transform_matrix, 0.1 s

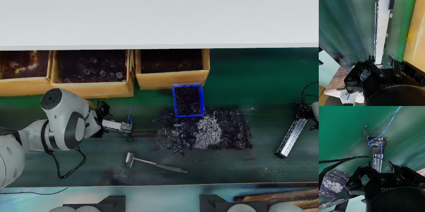R 386 -574 66, -12 8 -99, -58 -82 0, 65. L 394 225 66, -6 -27 -96, 97 -23 0, 63. Camera 241 17 1059, 22 0 -98, -1 -100 0
right matrix: 0.807 -0.578 -0.119 0.386 -0.572 -0.816 0.082 -0.574 -0.144 0.002 -0.990 0.066; gripper: 0.065
left matrix: 0.219 0.974 -0.061 0.394 0.935 -0.227 -0.271 0.225 -0.277 0.003 -0.961 0.066; gripper: 0.063

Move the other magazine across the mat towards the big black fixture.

right matrix: 0.807 -0.579 -0.113 0.385 -0.574 -0.815 0.077 -0.572 -0.137 0.003 -0.991 0.039; gripper: 0.064
left matrix: 0.219 0.974 -0.058 0.392 0.936 -0.226 -0.270 0.220 -0.276 0.005 -0.961 0.040; gripper: 0.061
